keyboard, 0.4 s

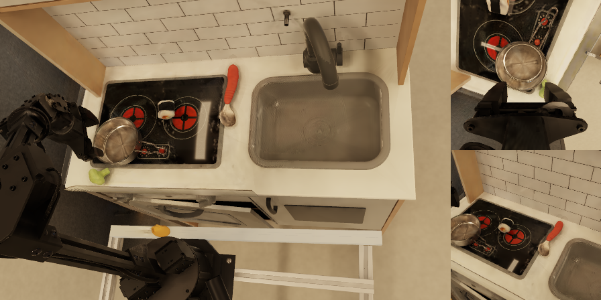R -418 597 257, -12 99 9, 22 12 -97, 51. Camera 767, -26 91 32, 96 27 0

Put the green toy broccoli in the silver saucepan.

> a30 f35 s40 k4 q14 l7
